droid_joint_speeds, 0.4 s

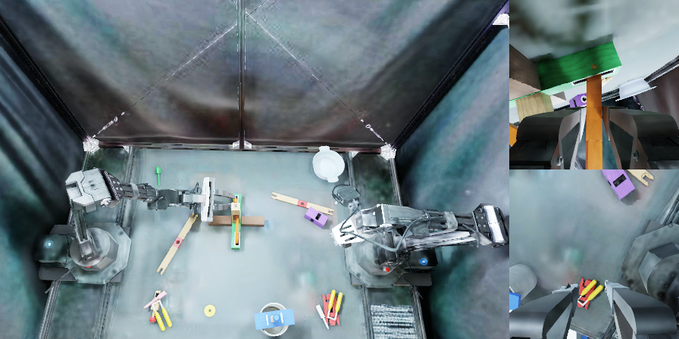R joints 0 -44 33 -1 92 71, 0 -310 251, 0 14 -99, 36 -93 -13, 21. L joints 32 18 42 -146 35 2, 180 22 68, 15 -87 -47, 95 -1 31, 15. Camera -253 -18 1228, 43 -3 -90, 1 -100 3

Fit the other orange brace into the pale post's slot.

[0.00, 0.00, 0.00, 0.00, 0.00, 0.00, 0.66, -0.08, 0.05, 0.05, -0.33, 0.07, 0.42, 1.00]
